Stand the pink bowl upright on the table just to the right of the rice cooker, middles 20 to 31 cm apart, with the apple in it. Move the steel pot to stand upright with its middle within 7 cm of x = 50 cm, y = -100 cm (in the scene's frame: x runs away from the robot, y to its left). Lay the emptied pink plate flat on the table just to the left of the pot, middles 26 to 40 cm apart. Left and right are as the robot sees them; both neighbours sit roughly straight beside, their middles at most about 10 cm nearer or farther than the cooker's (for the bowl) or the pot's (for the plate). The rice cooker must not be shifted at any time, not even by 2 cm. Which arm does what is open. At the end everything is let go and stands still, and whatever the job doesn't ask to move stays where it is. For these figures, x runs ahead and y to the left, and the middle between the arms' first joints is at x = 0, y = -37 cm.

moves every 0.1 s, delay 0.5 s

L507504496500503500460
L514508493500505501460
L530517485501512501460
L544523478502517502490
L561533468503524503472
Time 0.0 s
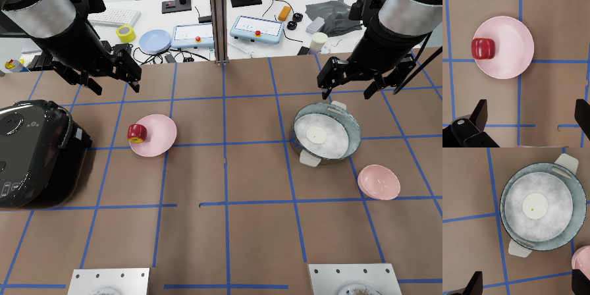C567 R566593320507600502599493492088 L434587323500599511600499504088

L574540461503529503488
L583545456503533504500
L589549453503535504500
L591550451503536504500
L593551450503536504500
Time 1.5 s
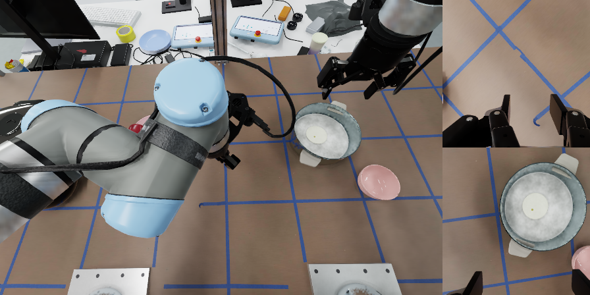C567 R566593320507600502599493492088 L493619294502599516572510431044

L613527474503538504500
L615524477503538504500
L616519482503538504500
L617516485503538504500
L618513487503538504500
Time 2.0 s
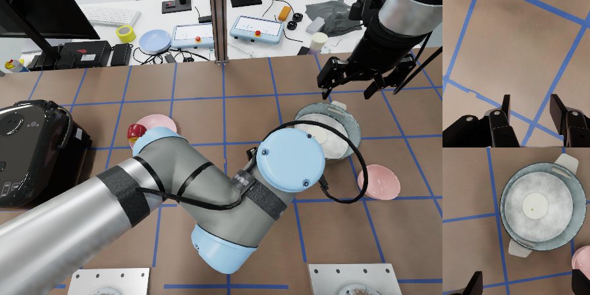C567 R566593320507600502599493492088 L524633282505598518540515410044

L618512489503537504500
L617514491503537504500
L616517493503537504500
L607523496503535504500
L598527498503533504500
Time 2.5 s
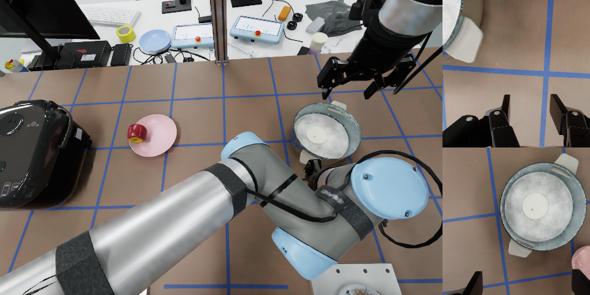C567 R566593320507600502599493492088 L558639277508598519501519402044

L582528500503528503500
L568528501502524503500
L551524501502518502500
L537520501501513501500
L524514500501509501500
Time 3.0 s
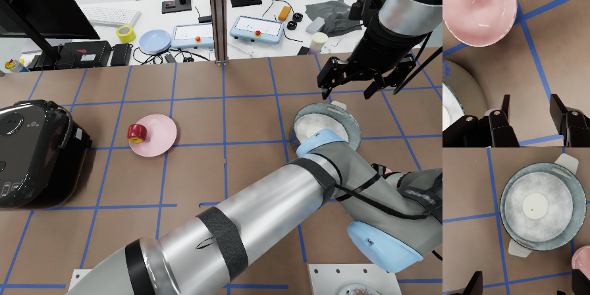C567 R566593320507600502599493492088 L593644275511598518464521409044

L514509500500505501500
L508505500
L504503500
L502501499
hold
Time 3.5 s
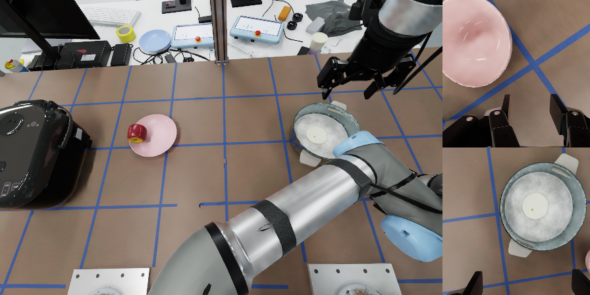C567 R566593320507600502599493492088 L612651276513598518443522421044

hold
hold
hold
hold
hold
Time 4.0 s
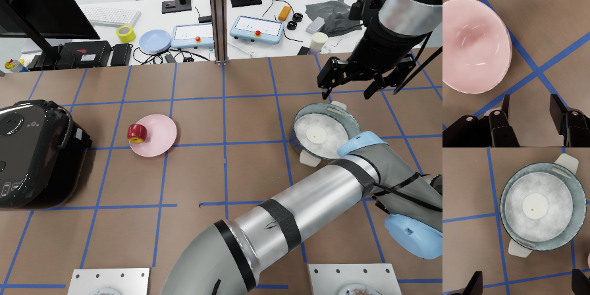C567 R566593320507600502599493492088 L615653276513598517441521422044

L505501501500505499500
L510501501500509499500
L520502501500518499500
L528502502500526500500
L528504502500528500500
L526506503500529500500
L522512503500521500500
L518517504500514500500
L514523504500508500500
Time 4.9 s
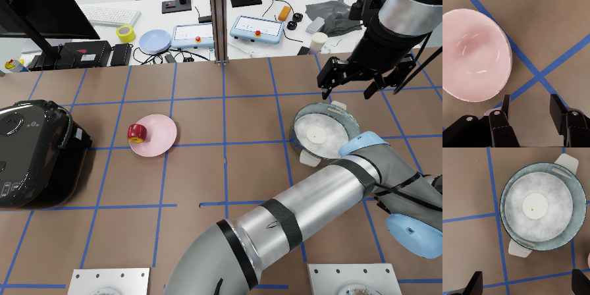C567 R566593320507600502599493492088 L617653276514598516435521427044

L511526505500504500500
L508526505
L506524504
L504517504
L502511503
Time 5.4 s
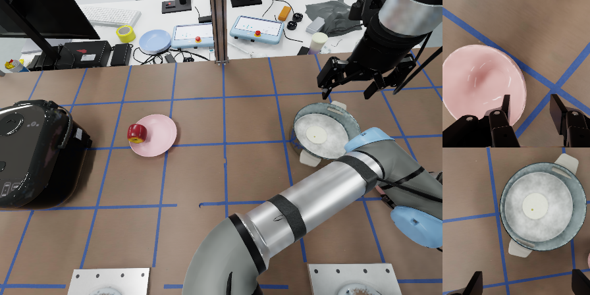C567 R566593320507600502599493492088 L625656276518598512419521446044

L501506503
L500503502
L500501502
hold
hold
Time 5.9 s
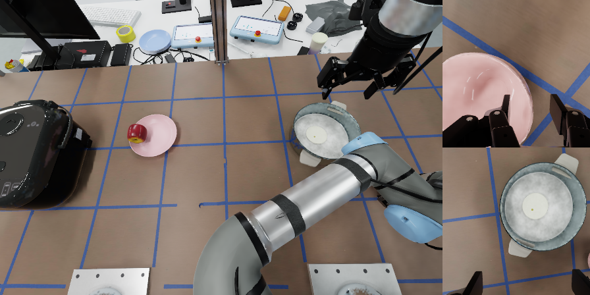C567 R566593320507600502599493492088 L627663277518598511417521448044

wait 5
L500500500500500500460
L500500500500500500460
L500500500500500500460
hold
L500500500500500500472
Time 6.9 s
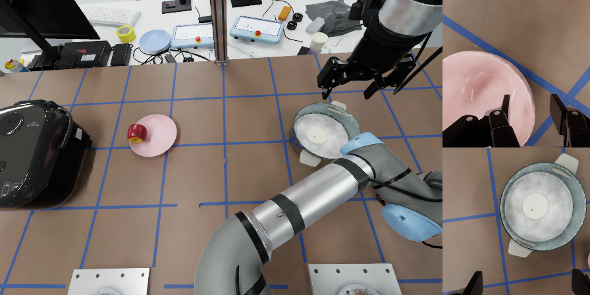C567 R566593320507600502599493492088 L627664278518598511418521448044

L500500500500500500488
L500500500500500500495
L500500500500500500495
L500500500500500500495
hold
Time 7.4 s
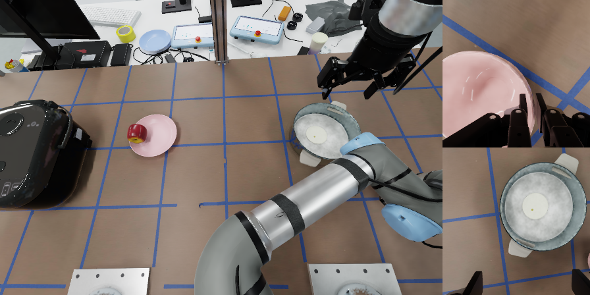C567 R566593320507600502599493492088 L627664278518598511418521448009

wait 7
R500500500500500500461 L499492499500499500495
R500500500500500500461 L497483499500497500495
R500500500500500500461 L485468495500495500495
L472453491501492500495
R500500500500500500468 L452443486501489500495
R500500500500500500483 L434437482501487500495
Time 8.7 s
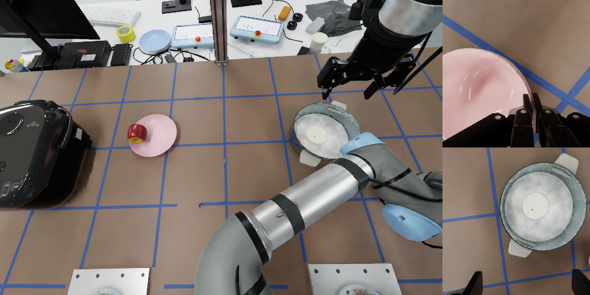C567 R566593320507600502599493492088 L627664278518598511418521448006

L415447483500485500495
L401458486500484499495
L391473489500483499495
L385484492500483499495
L382491493500483500495
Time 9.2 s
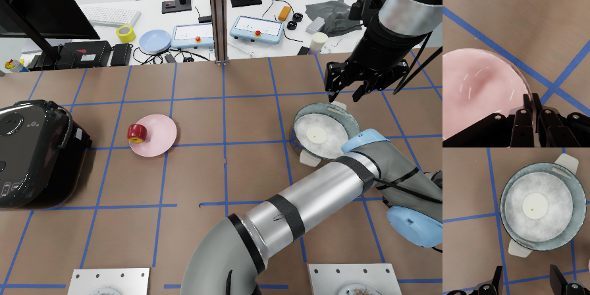C567 R566593320507600502599493492050 L621655276517598513421521443006

L380495494500483500495
L380497496500484500495
L380498498501484500495
L380499500501484500495
R500501500 L381499502501484500495
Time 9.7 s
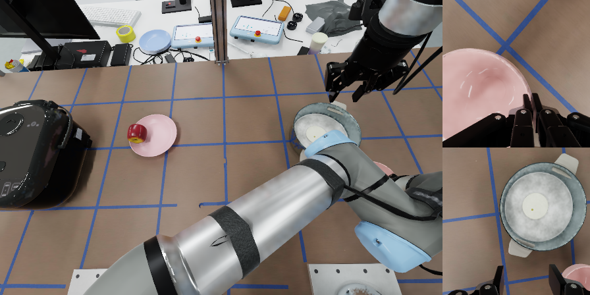C567 R566593320507600502599493492049 L593644272515598515431521431006

L381500504500483500495
L381500505500483499495
L381501508500483499495
L382501509500483499495
L382502511500484500495
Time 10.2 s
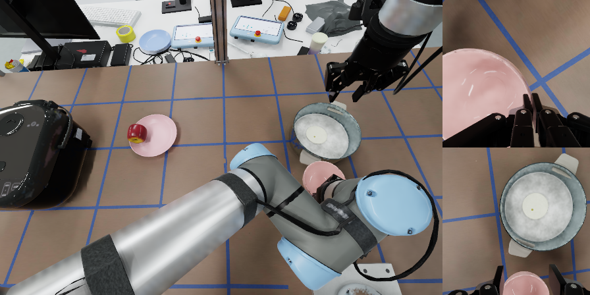C567 R566593320507600502599493492049 L557643271512598517444521420006

L383502513500484500495
R499504501 L383503514500484500495
R499507502 L383503514500484500495
R497516505500499499500 L383503515501484500495
R496523507 L383503515501484500495
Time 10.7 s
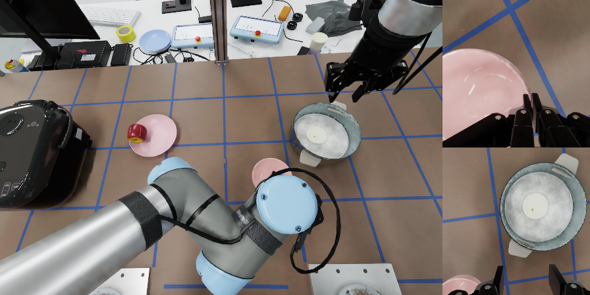C567 R566593320507600502599493492049 L521643273509598519459521411006

R494534510499497499500 L383503515501484500495
R493542512499497498500 L384503515500484500495
R491552515499496498500 L384503514500484500495
R490560517499495498500 L384503514500483500495
R489566519499495498500 L384503514500483500495
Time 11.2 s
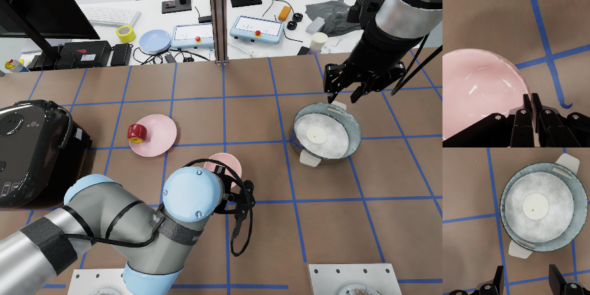C567 R566595321507600503599493492049 L486644278505598520474521406006

R489570520498495498500 L383503514500483500495
R489569519498495498500 L383504514500484500495
R489567518498495498500 L383505514500484500495
R490562517499496498500 L390515513500484500495
R490557516499496498500 L396525512500484500495
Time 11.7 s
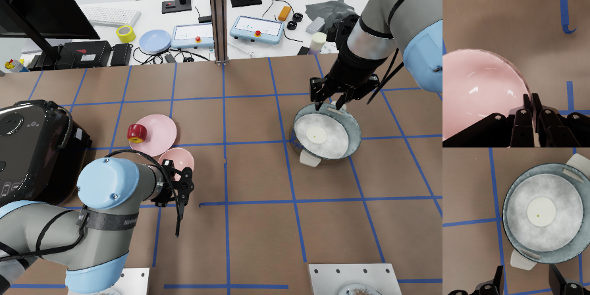C567 R564608325509600502599491495049 L451645282502598521490521403006

R491550514499496498500 L411534511501486500495
R492544512499497498500 L425540509500488500495
R494537510499497498500 L443540506500490500495
R495531508 L458538504500492500495
R496524506 L473532503500495500495
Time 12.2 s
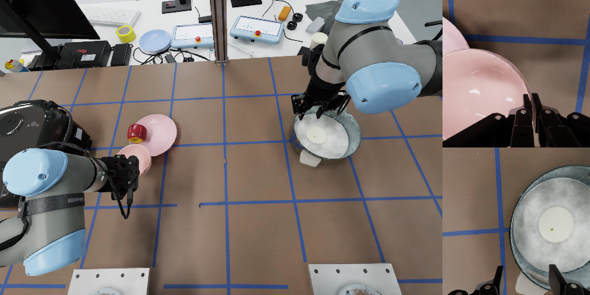C567 R561628330511599501599489500049 L416647287498598521507521403006

R497518505 L483527501500497500495
R498512503 L491518501
R498507502 L496511500
R499504501 L498506500
R499502500 L499503500
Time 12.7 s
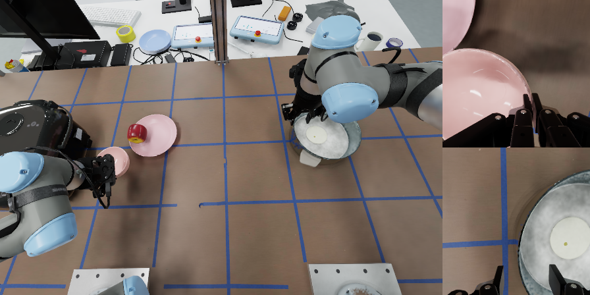C567 R559641334513599500599487503049 L395658290495598521519521404006

hold
hold
hold
hold
R501505500 L501499499500500500540
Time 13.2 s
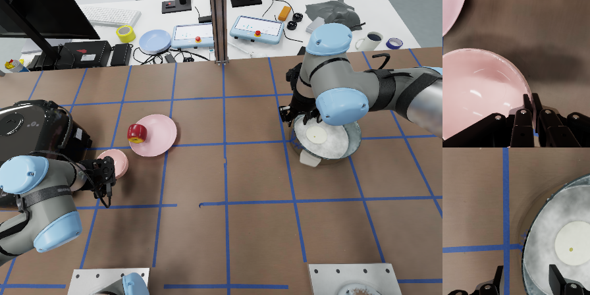C567 R558644335513599500599487504049 L391663290495598521521521405006

R501509499 L501499499500500500540
R502514499 L501491498500500500540
R503518498 L501483496500500500540
R504520498 L502469498500500500540
R504522498 L503456501499500500540
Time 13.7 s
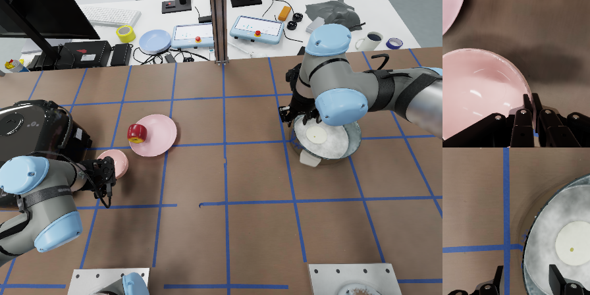C567 R558644335513599500599487504049 L391663290495598521521521405006

R504522499 L506448518497501499540
R504522499 L509442534495502499540
R504522499 L514446558493502499529
R505523500 L518451577491503498514
R505523500 L522464592490503498500
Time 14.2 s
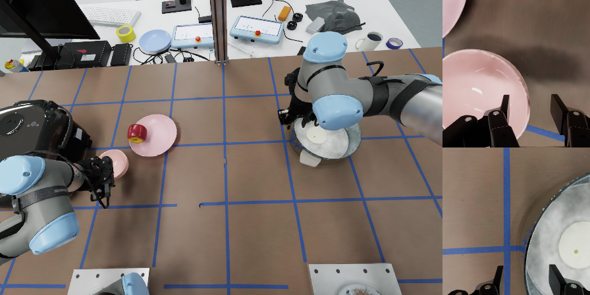C567 R558649334513599500599487504049 L392660289495598521521521405046

R505523500 L524475601489503498500
R504520500 L524493598489503498500
R503517500 L522507592489503499500
R503511500 L519518577491503499500
R502507500 L516525564492503499500
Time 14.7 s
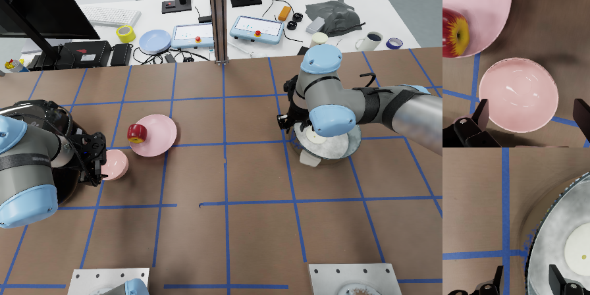C567 R559655334513599500599487504049 L394644301497599515519516403087

R502504501 L512524547494502499500
R502502501 L509521534495501499500
L505515521497501500500
L503510513
L502505507
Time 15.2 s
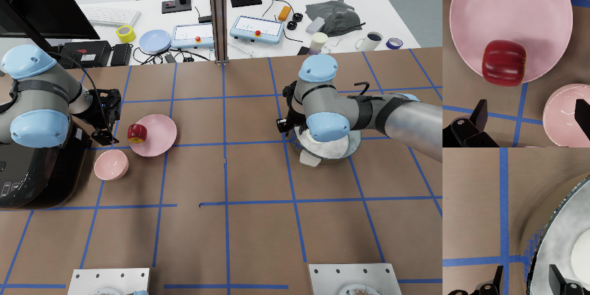C567 R560661334513599500599487504049 L400642329499600505516505401088

L501503504
L501501502
hold
hold
hold
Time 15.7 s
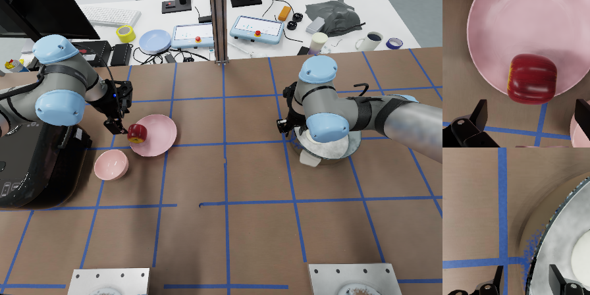C567 R560662334513599500599487504049 L403647339500600500515500401088

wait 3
R499499500500500500460 L501502498500503500500
R499499500500500500460 L503503497500506500500
R499499500500500500460 L504504496500510500500
L505506495500512500500
R499499500500500500460 L505508495500512500500
R500500500500500500475 L506511495500511500500
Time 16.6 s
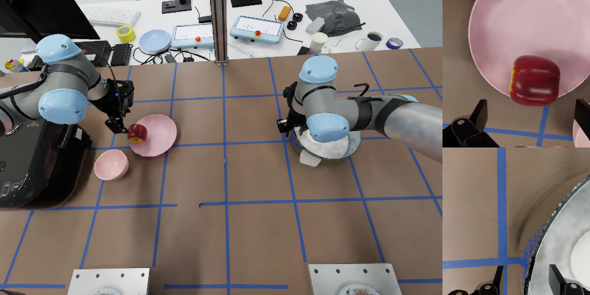C567 R560662334513599500599487504049 L403648340499600500515500401088

R500500500500500500490 L505516496500508500500
R500500500500500500491 L503521496500505500500
R501500500500500500493 L502526497500503500500
R501500500500500500493 L501528498
R501500500500500500494 L501529499
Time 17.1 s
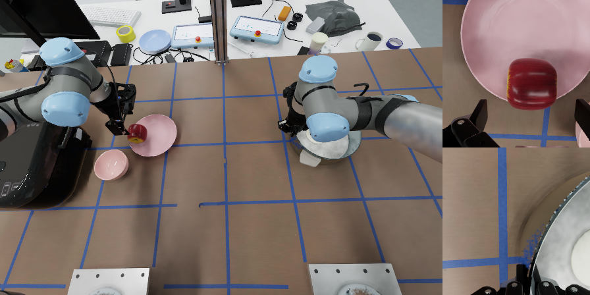C567 R560662334513599500599487504010 L404650339500600500506500400088

L500529499
L500526499
L500524499
L500517499
L500511500
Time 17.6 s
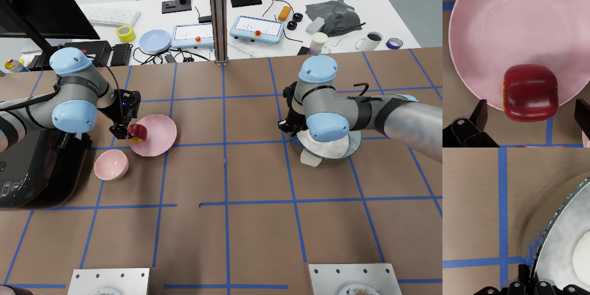C567 R560662334513599500599487504007 L405656338499600500500500400088

L500507500
L500504500
L500502500
hold
hold
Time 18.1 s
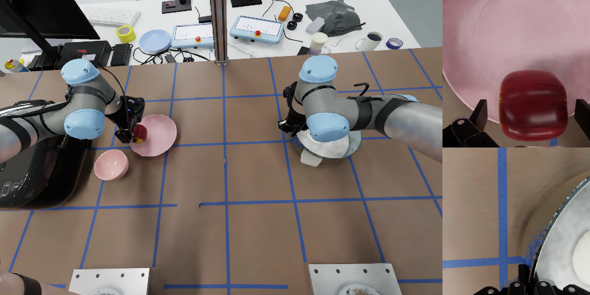C567 R560662334513599500599487504007 L405663338499600500500500400088

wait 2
R502491500 L500500499500500500460
R504482499 L500500500500500500460
R521472496500500499494 L500500500500500500460
R537465494
R562464489 L500499500500500500460
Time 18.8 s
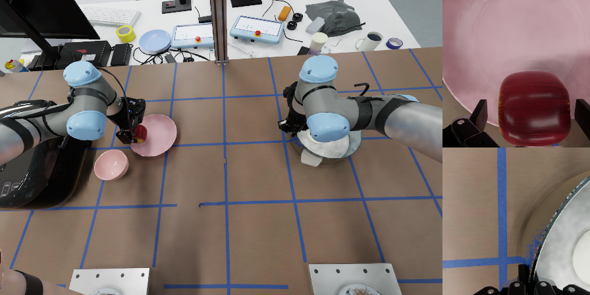C567 R560662334513599500599487504007 L405664338499600500500500400088

R583467485 L500499500500500500460
R599477480 L500499500500500500460
R610485478 L500500500500500500460
R613494477
R612501477
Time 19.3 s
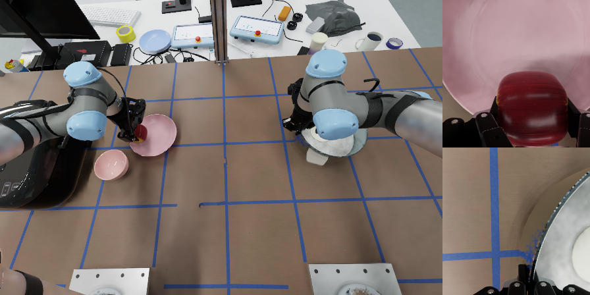C567 R564656333513599500599487504007 L405664338499600500500500400062

R600512479
R587522481
R567528486
R551531489
R533530493
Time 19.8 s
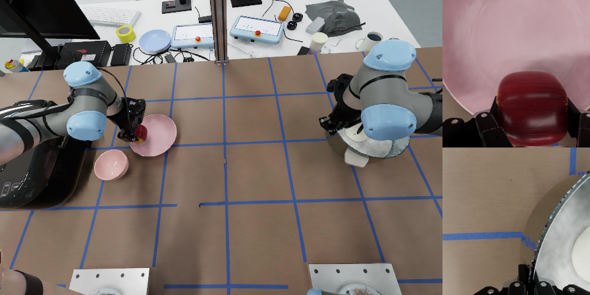C567 R593650328514599500599486504007 L405664337499600500500500400062

R521527495
R511519497
R506513499
R503508499
R501504500
